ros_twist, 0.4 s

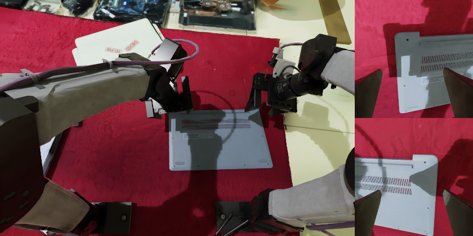R 306 -279 52, 28 22 -94, -4 -97 -24, 87. L 297 1 49, 29 -20 -93, 8 -97 23, 87. Camera 45 -4 555, 42 -1 -91, -1 -100 1

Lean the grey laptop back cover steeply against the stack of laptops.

right_twist: {linear: {x: 0.000, y: 0.001, z: -0.005}, angular: {x: 0.04, y: -0.02, z: 0.02}}
right_gripper: {position: 0.087}
left_twist: {linear: {x: 0.000, y: 0.001, z: -0.001}, angular: {x: 0.00, y: 0.00, z: 0.00}}
left_gripper: {position: 0.087}
